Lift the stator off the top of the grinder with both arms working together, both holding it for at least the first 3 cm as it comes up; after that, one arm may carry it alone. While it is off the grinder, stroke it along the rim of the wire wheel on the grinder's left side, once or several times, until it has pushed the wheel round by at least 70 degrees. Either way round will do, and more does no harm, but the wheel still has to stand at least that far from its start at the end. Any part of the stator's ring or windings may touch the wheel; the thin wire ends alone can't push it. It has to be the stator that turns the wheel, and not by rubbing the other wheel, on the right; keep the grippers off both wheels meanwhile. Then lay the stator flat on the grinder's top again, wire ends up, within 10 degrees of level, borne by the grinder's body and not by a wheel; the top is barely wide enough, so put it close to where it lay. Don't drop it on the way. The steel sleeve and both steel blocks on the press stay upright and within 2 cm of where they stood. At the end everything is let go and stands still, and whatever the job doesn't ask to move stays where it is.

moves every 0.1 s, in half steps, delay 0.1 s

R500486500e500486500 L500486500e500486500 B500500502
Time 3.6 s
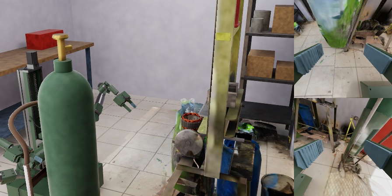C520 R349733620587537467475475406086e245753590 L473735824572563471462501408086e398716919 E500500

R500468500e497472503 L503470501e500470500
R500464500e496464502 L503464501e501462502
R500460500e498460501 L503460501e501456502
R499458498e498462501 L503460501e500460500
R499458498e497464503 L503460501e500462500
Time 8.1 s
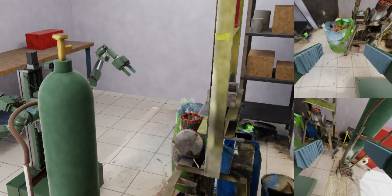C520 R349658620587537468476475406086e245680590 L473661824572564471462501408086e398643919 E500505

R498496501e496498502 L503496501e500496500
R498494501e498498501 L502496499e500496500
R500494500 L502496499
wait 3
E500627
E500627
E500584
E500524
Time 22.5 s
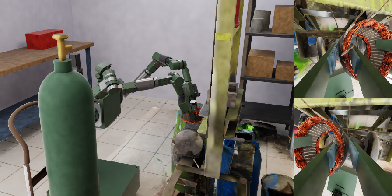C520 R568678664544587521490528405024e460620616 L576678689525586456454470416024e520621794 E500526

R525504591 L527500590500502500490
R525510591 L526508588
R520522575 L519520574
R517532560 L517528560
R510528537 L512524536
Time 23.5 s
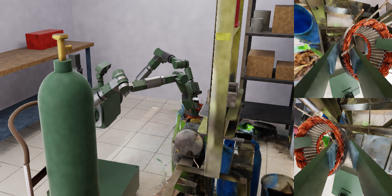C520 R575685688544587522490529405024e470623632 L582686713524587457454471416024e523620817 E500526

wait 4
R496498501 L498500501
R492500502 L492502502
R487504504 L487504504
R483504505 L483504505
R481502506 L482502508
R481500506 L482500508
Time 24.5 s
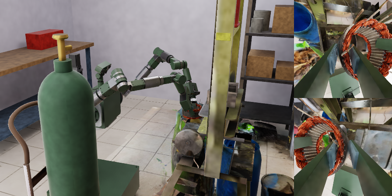C520 R571687690544587522490529405024e468621631 L579687714524587457454471416024e521618819 E500526

R477496507 L477496507
R473496508 L471496509
R467498508 L468498510
R461500510 L464500511
R462504512 L462504512
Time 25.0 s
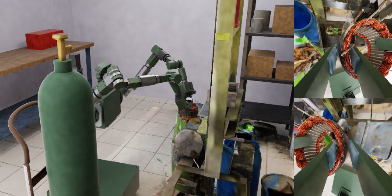C520 R563686692544587522491529405024e463617629 L571687717525587456454471416024e518615823 E500526

R464508511 L464508511
R466516511 L466514511
R468520510 L468518510
R471524509 L471524509
R475528508 L475528506
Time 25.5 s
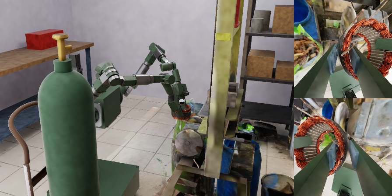C520 R554692695543587522490529405024e458613629 L561692720524587457453471416024e514612826 E500526

R481530506 L480530504
R485532507 L485534505
R487534506 L487534504
R489534504 L487534504
R492536502 L490536503
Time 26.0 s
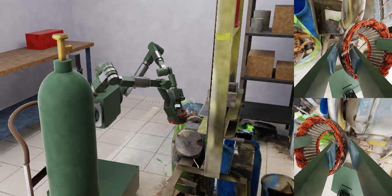C520 R548701697543588522490529405024e457612629 L556702722524587457454471416024e512611826 E500526

R496538501 L494538500
R499530503 L500528500
R503520501 L502520499
R504508499 L501508497
hold
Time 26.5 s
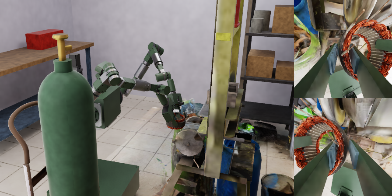C520 R547709697543588522489529405024e459613630 L555709722524587457454471416024e512610825 E500526

R504496499
R504496499
R504496501
R504496501
R502496499
R504496499
R496494501 L494494502
R487492504 L486492502
R477472501 L475474500
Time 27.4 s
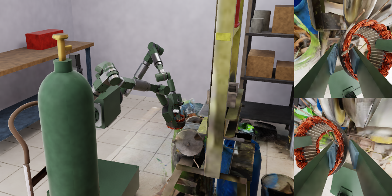C520 R546708697544587522489529405024e457612629 L554708722525587457454471416024e511610825 E500526

R470454497 L468456498
R483432480 L484432482
R500418466 L502418468
R520416458 L518420457
R529422453 L527424454
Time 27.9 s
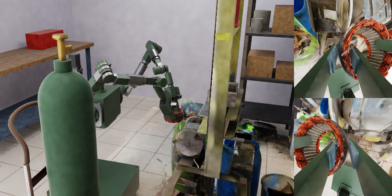C520 R544691691544587522489529405024e451609624 L552692716525587457454471416024e509608823 E500526

R539438444 L539440444
R547450435 L546454433
R551468429 L550472426
R552482425 L552484425
R553492423 L551494423
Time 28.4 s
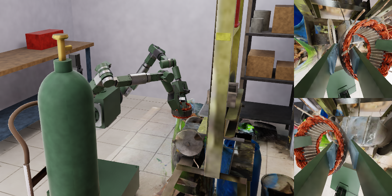C520 R556680674544587522489529405024e453613616 L564681699525587457454471416024e514614807 E500526

R553496423 L551500423
R548506433 L546510431
R540514439 L537520438
R525526461 L523530459
R512534477 L510536478
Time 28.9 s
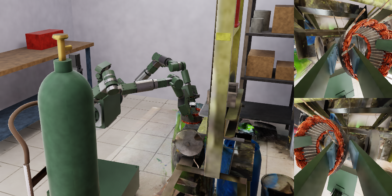C520 R567683657544587522490529405024e459620609 L575684682524587456454471416024e519623789 E500526

R505528490 L503530491
R503520497 L503522495
R502516499 L504516499
R502514499 L502516499
R502510499 L500512500
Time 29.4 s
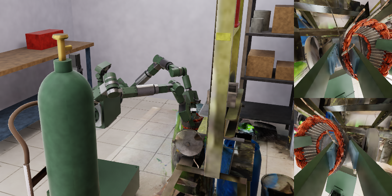C520 R567689656544587522489529405024e459622607 L575690680524587456454471416024e521626786 E500526

R502508499 L500508500
R502504499
hold
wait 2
R501500502500500500523 L499500498500500500523
R501500502500500500523 L499500498500500500523
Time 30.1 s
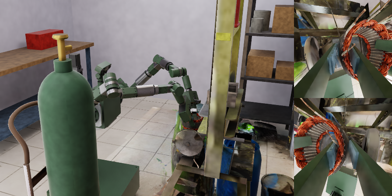C520 R568689655545587522489530405030e459622606 L576690680525586456453471417030e521626787 E500526

R500500500500500500516 L500500500501500502516
hold
hold
hold
R496492499 L497492505
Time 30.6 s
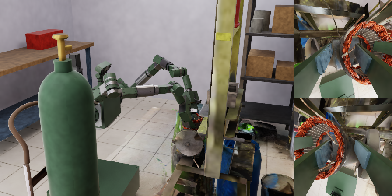C520 R568689655545587522489530405046e458622606 L576690680525586456453470417047e521625787 E500526

R491484497 L494482508
R477466493 L486466517
R465452490 L479452528
R451440491 L463440537
R439434492 L453434542
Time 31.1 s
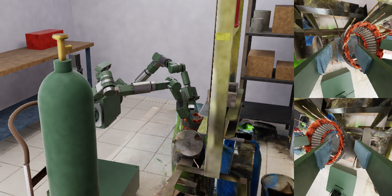C520 R561680654545587522489529405046e452618605 L572681686525586456454471416047e518621792 E500526

R440442496 L453442538
R445456499 L455454531
R460472500 L467470521
R475480502 L479482513
R488490502 L492492507
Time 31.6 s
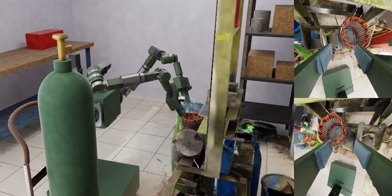C520 R549670653545586522489530405046e442612602 L562671693525586456454471416047e512613801 E500526

R497498499 L499496503
hold
hold
hold
hold
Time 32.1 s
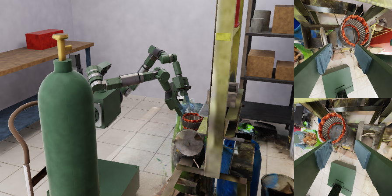C520 R549670653545587522489530405046e441611602 L561671693525586456454471416047e512612802 E500526

hold
hold
hold
hold
hold
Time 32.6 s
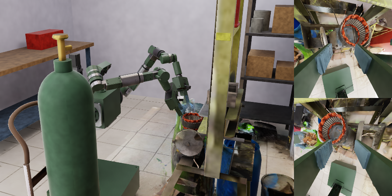C520 R549670653545587522489530405046e441611602 L561671693525586456454471416047e512612802 E500526

hold
hold
hold
hold
hold
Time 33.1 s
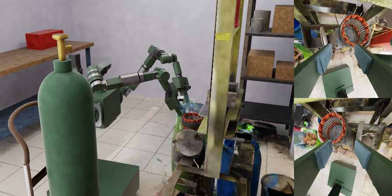C520 R549670653545587522489530405046e441611602 L561671693525586456454471416047e512612802 E500526

done
